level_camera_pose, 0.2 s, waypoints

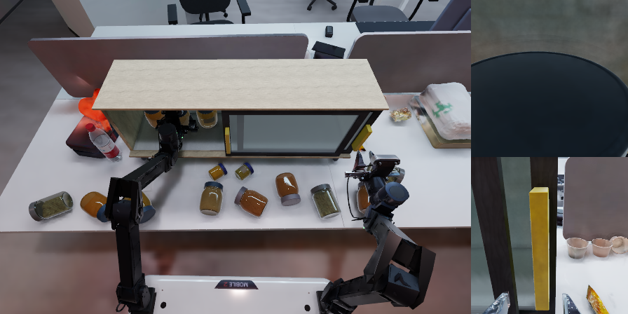R 439 680 424, 1 -1 100, 100 0 -1, 37. L -244 731 654, 1 15 99, 100 0 -1, 86. Camera 891, -1 85 52, 100 1 0
R610670356501499600600500499037 L439683413501515599600500499086

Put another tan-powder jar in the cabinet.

R610670356501499600600500499036 L439677416501508600600500499065
